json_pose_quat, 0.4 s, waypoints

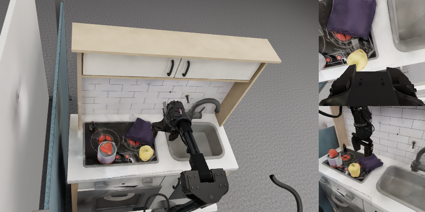R 248 -26 203, 1 1 -100, -26 -96 -1, 49. Camera -191 261 948, 58 -31 -76, -21 -95 22
{"arm": {"position": [0.248, -0.026, 0.203], "rotation": [0.007, -0.991, 0.133, -0.002], "gripper": 0.049}}

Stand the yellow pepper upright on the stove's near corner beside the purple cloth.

{"done": true}
